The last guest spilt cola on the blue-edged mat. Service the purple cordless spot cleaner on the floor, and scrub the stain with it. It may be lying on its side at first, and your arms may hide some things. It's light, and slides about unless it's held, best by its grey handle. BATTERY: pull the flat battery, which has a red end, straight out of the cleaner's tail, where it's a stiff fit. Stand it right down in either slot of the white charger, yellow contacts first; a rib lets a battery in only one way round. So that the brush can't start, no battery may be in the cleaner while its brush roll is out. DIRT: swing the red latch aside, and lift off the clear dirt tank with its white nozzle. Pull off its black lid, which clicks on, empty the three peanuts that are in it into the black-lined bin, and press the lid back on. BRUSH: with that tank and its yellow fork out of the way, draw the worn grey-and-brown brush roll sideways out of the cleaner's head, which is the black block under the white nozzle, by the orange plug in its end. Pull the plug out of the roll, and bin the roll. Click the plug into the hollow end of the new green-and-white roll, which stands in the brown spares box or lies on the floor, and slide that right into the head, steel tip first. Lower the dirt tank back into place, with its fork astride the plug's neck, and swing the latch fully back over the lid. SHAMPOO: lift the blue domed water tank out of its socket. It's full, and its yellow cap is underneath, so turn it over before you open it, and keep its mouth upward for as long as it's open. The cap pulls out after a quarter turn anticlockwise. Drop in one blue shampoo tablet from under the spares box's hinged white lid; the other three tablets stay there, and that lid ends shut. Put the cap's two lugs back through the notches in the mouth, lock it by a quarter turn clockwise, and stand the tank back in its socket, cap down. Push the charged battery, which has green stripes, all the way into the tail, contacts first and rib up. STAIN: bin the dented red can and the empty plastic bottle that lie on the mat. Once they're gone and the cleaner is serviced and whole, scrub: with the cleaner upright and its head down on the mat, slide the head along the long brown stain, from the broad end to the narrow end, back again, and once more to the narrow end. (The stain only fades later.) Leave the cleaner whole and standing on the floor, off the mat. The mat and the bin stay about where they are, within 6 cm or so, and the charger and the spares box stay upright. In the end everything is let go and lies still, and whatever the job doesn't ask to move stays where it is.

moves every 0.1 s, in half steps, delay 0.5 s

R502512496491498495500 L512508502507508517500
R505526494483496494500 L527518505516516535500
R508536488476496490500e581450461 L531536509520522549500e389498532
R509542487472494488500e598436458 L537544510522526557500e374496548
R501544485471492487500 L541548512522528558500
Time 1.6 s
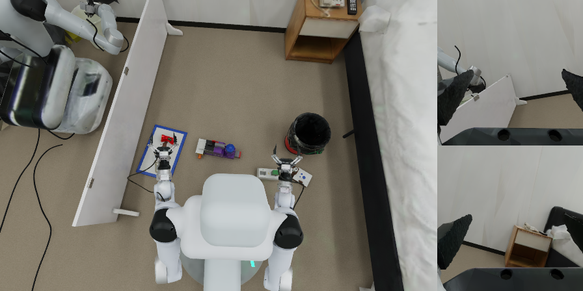C572 R585741340500460592595471487101e563759183 L430734352498466594596525511101e444763192

R506544485472494488500 L537546512522528557500
R507540486472494490500e557444478 L534542513524526558500e275402595
R509542487470494489500e559444481 L542548510523528559500
R507540486471492487500 L546550508523530559500
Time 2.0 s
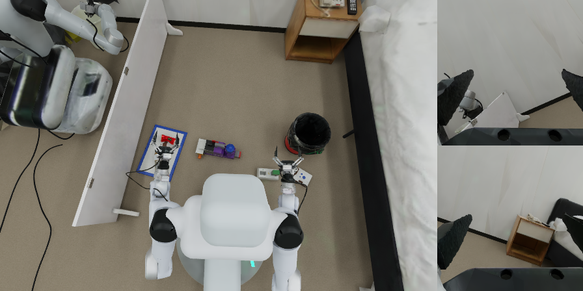C572 R587747339497472596593465493101e571753179 L437736352521456587587550504101e430762197

R508542484472494488500 L540544509524528558500e411428603
R510540485472494488500 L537542510523528559500
R507542486472494488500 L538540509524526558500
R509540487472494488500 L537536510527526557500
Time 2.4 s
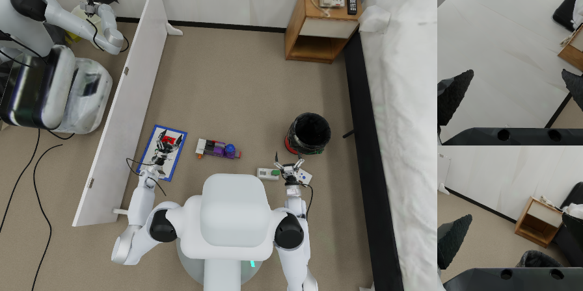C572 R588756336491494599591458505101e584742173 L446743354556457571559581503101e398752213

R507540486472494488500 L537536510527528557500e469454581
R509538487472494488500 L537534510527530557500e472450580
R509540487472492488500 L537536510527530557500
R509540487472492488500 L539536511527530557500
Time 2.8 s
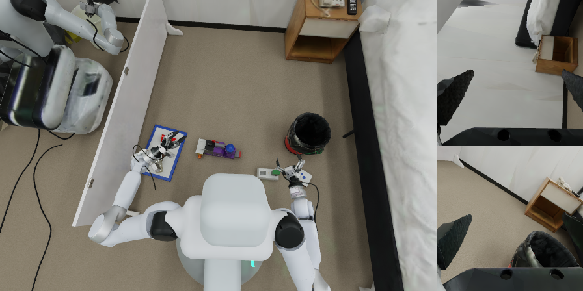C572 R590766333487516598586453519101e592734171 L455753355584477550520597511101e379739233

R509542487472494488500 L539538511528530555500e492456577
R506540488472494488500 L541538508528532555500
R506540488472494488500 L543542509530532556500
R509538487472494488500 L543542509529534553500
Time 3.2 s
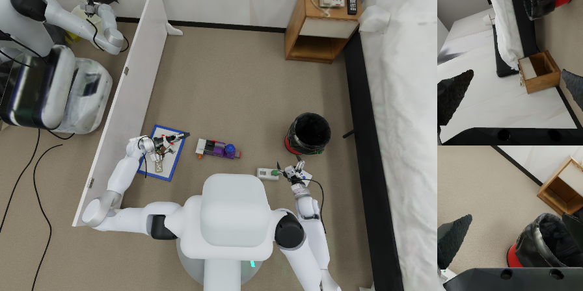C572 R592775330486537592581451532101e600728173 L464761357595508529483594530101e374731249

R509540487472492490500 L546542508529536553500
R508540488472492488500 L545548510529540553500
R512540490472494488500 L545552510528542550500
R511542488472494488500 L544558511527542548500
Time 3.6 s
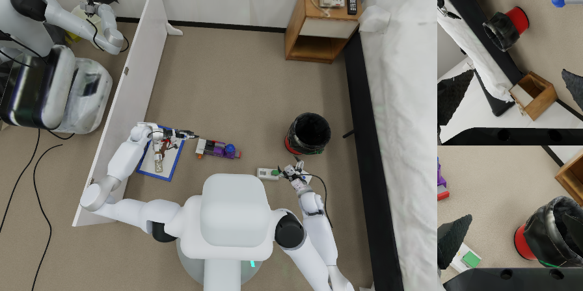C572 R594784327486556582576453545101e609724177 L471770359589543513457572554101e374723265

R511544488472494488500 L541564512528544546500
R508536488478496491500 L540576514525552540500
R505526494483496494500 L538588518518556534500e589468602
R502514496490498497500 L533600524516558531500e602470600
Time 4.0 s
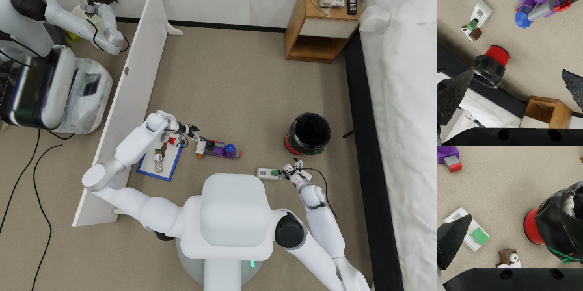C572 R596793324488573567569458558101e620720186 L480780361568573505453539579101e378713284

R503504499 L526604527514562530500
R501504498e508486506 L518586523509548522500
Re508484506 L511562522507534517500
R503502499 L501530516504516509500
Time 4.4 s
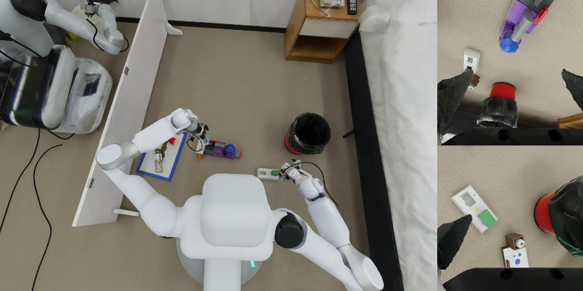C572 R598801322492584553564464567101e629717196 L490795364544590500477511597101e391707304

L499510506e515490510
L494502503e504488505
hold
hold
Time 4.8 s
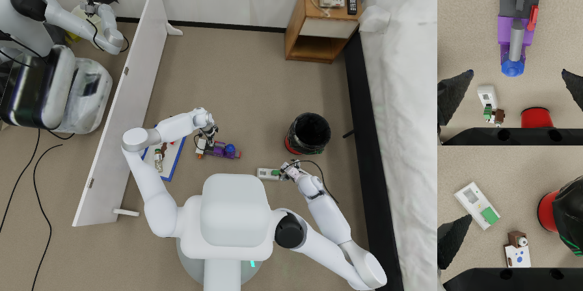C572 R598802321492586551564465569101e631715199 L497813367526596495516501599101e410704320

hold
hold
R477526515497492505500 L518536491503502515460
R452552532495484513500 L532572483507502531460
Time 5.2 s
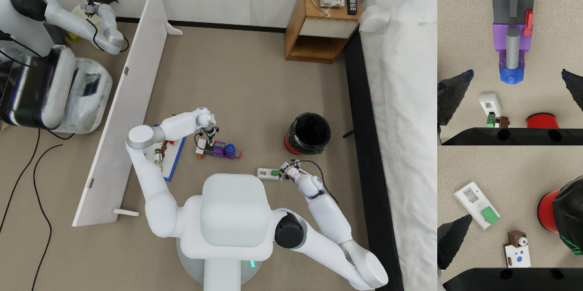C572 R598802321492586551564465569101e632715200 L496816368524597495520501598101e414703322

R434576545494478517500 L529552479503504520460
R426590552492476516500 L503518495501500507472e528484512
R422594554492474516467e507568609 L488500510501498503484e512472508
R419594557491474518467e474612586 L495500504502502501493
R416594562493476519475 L496502503
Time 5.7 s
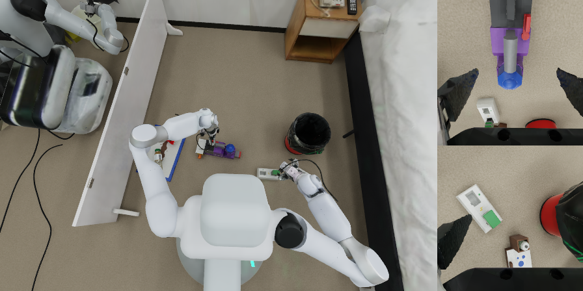C572 R594805323487586549562468572101e634715205 L498820368516599497520500598082e418704324

R417590565494478520493
R419590562493478519500 Le505488503
R421592561491478518500 Le507486504
R420594562491478518500
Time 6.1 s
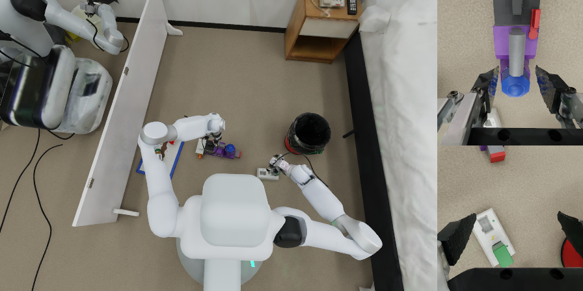C572 R578822333468586540551480584084e637724226 L501825366510599497522500598045e426703327

R423594562491478518500
R441576548493482514500
R461560536494486511500
R485532519495494504500
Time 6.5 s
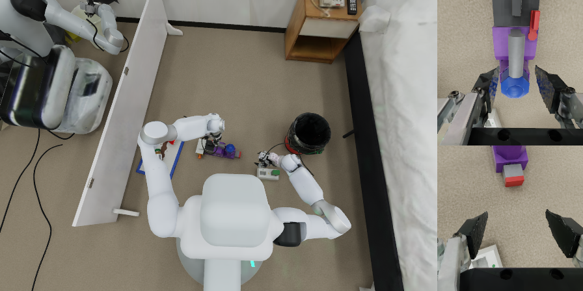C572 R560841344449581529537491592069e625747242 L500825366511599498521500598045e427702328

R499514506
hold
hold
hold
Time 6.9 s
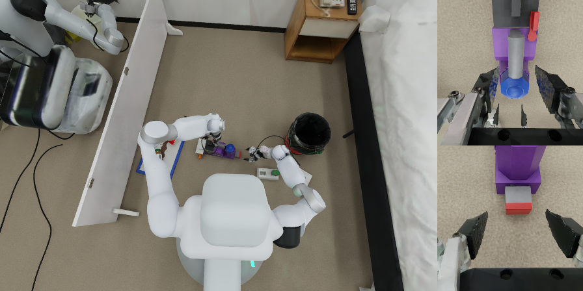C572 R544856355436575516523499597069e610760262 L500825366510599498522500598045e427701328

hold
R484522505 L503518499
R466544509498498499500 L505538498
R460546508 L502556496497498501500
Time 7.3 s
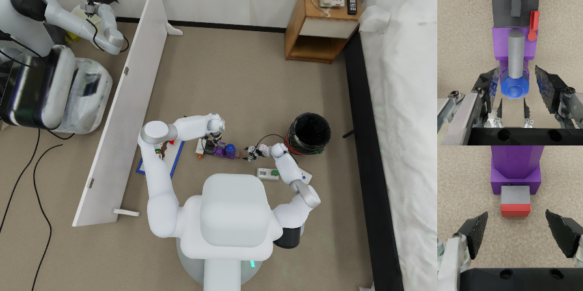C572 R544859356435574514522500598069e605761267 L500825366510599498522500598045e427702328

R470538509 L500562500
R480532508 L498552504
R478528504 L499540502
R486516502501498498460 L498528504
R496504503501498498460 L499522502
R501498503502500501460 L496512503500500500460
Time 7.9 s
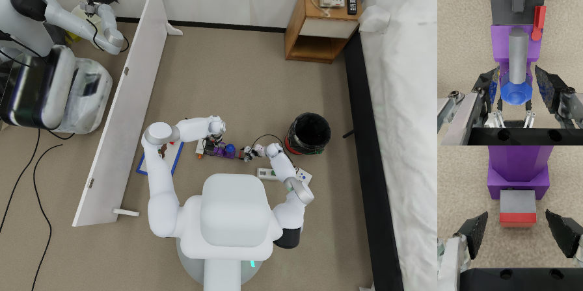C572 R537866358435575513521501598069e599763271 L502833366511599497522501598045e430706328

R500498500500500500460 L497504501500500500460
R499498502500500500460 L496502503500500500467
R499498502500500500460 L496502503500500500477
L496502503500500500477
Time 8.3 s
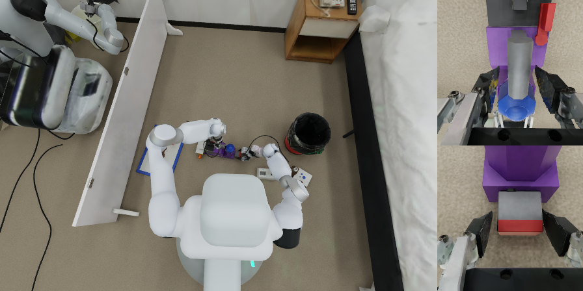C572 R534871358435575513520501598052e595765274 L502840366511599497521501598045e433711328

L496502503502500501477
L496502503
L496502503
L496502503
